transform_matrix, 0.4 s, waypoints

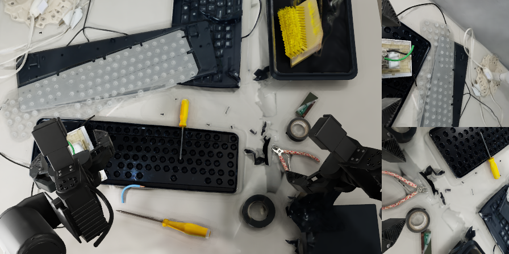R 360 -193 64, 33 38 -86, 75 -67 0, 86. L 402 266 106, 62 24 -75, 36 -93 0, 106. Camera 152 45 1091, 26 -2 -96, -6 -100 0
right matrix: 0.576 0.746 0.334 0.360 0.645 -0.666 0.375 -0.193 0.502 -0.001 -0.865 0.064; gripper: 0.086
left matrix: 0.694 0.364 0.621 0.402 0.273 -0.931 0.241 0.266 0.666 0.003 -0.746 0.106; gripper: 0.106

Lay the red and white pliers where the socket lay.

right matrix: 0.606 0.728 0.319 0.364 0.647 -0.685 0.335 -0.186 0.463 0.003 -0.887 0.045; gripper: 0.064
left matrix: 0.617 0.346 0.707 0.418 0.253 -0.938 0.238 0.265 0.745 0.032 -0.667 0.140
